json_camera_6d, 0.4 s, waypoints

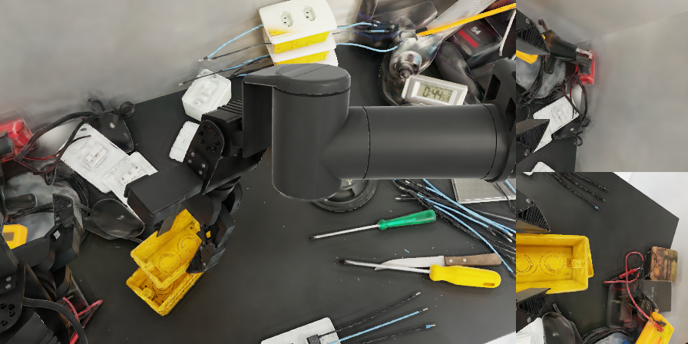R -117 105 745, -37 66 66, -67 -68 30, 67. L -292 53 663, -35 -45 82, 90 -39 17, 77. Camera 865, 0 -40 -92
{"right": {"position": [-0.117, 0.105, 0.745], "rotation": [-0.647, 0.328, -0.689, -0.667, -0.681, 0.303], "gripper": 0.067}, "left": {"position": [-0.292, 0.053, 0.663], "rotation": [-0.245, -0.804, -0.542, 0.903, -0.393, 0.175], "gripper": 0.077}}

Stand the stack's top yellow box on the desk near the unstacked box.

{"right": {"position": [-0.056, 0.062, 0.767], "rotation": [-0.833, 0.004, -0.553, -0.265, -0.880, 0.394], "gripper": 0.054}, "left": {"position": [-0.292, 0.053, 0.663], "rotation": [-0.244, -0.804, -0.542, 0.903, -0.392, 0.175], "gripper": 0.076}}
